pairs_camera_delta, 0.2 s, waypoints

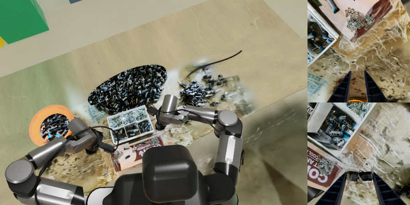R 55 134 1207, -7 37 93, 53 -77 35, 50. L -304 241 1119, 3 41 91, -33 86 -38, 24. Camera 1215, -2 -41 -91

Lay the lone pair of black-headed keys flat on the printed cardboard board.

R: position x=-37 y=+45 z=-25 rotation rx=+0.5 ry=+1.1 rz=+1.7 grip=-41 | L: position x=+0 y=+0 z=+0 rotation rx=-0.1 ry=+0.0 rz=+0.0 grip=+1
